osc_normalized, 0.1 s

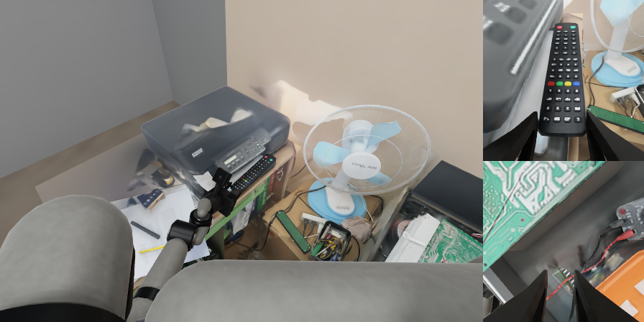R 129 -565 148, 50 4 -87, 10 -100 1, 24. L 522 73 139, 74 -58 -34, -62 -78 -1, 42. Base. Camera 58 59 769, 68 -1 -73, 1 -100 2

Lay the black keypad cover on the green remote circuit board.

[0.000, 0.000, 0.000, 0.000, 0.000, 0.000, 0.47, -0.011, 0.005, 0.000, 0.000, 0.000, 0.000, 0.20, 0.000, 0.000, 0.000]
